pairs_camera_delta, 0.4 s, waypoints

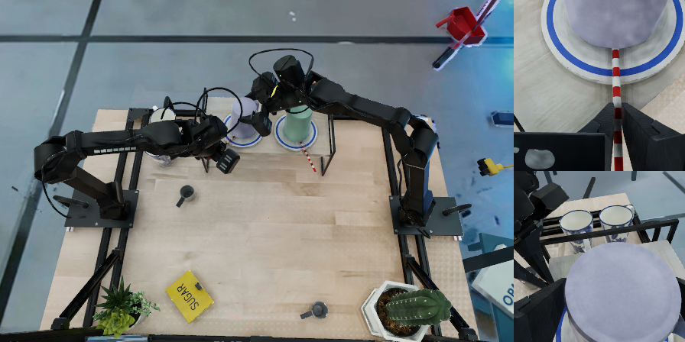R -35 -177 926, -85 11 51, 16 -87 46, 72. L -106 -73 963, 38 -7 92, 75 60 -27, 5. Camera 1026, 0 -40 -92

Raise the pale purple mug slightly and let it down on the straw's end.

R: position x=-1 y=+1 z=-1 rotation rx=-0.1 ry=-0.4 rz=-0.2 grip=+8 | L: position x=+0 y=+2 z=+4 rotation rx=+0.0 ry=-0.1 rz=+0.0 grip=+13
